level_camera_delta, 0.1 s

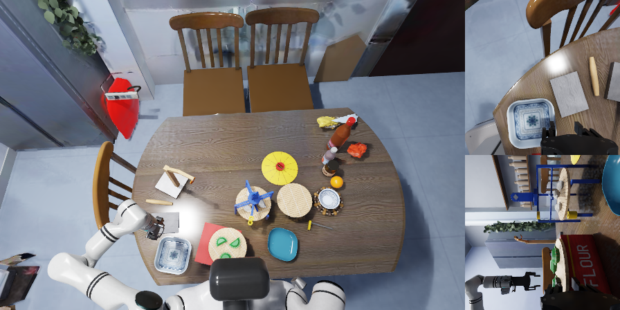R 44 1198 51, -73 1 68, 0 100 -1, 25. L -316 1132 183, 0 100 0, 28 0 96, 42. Camera 1302, -2 91 41, 100 2 0

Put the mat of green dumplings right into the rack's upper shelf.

R497505499500500500499 L500500500500500500501
